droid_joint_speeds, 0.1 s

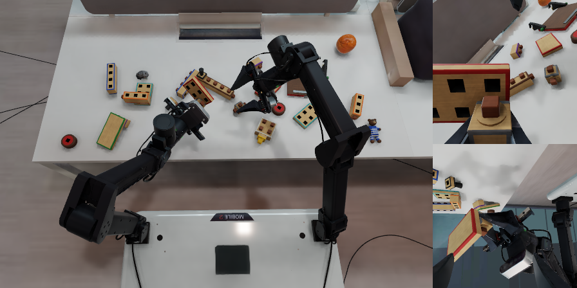R joints 21 125 130 -83 -51 105, 376 -17 216, -18 78 -60, -98 -21 2, 81. L joints -24 84 34 38 9 37, 389 107 156, 82 -53 -24, -56 -62 -55, 31. Camera -42 57 907, 36 -1 -93, -1 -100 1

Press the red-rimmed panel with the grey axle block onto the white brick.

[0.11, 0.02, 0.03, 0.06, -0.12, 0.03, 0.08, 0.06, 0.05, -0.02, 0.13, 0.21, 0.23, 1.00]
